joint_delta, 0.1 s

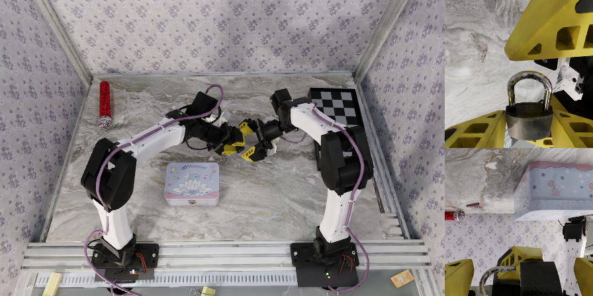R joints 16 111 80 -53 -61 99, 318 -59 132, -20 85 -49, -98 -21 3, 76. L joints -37 106 79 -28 42 -55, 306 -46 144, -3 -78 -62, 13 -62 77, 31. Camera -175 0 952, 51 1 -86, 0 -100 -1

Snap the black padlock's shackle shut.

R508483486539497529499 L501499498500500500469
